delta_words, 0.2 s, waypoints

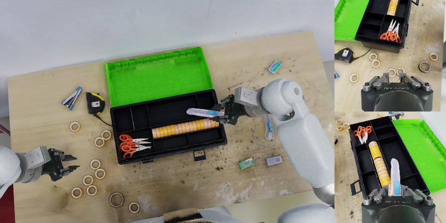R 145 1186 321, -52 85 8, 15 0 99, 28. L -281 1162 161, 42 89 18, 39 0 -92, 24. Camera 1340, 0 96 27, 100 0 0

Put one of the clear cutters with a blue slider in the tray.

R left 58 down 3 away 10 ccw 11 close 17 L tipaway 0 close 1
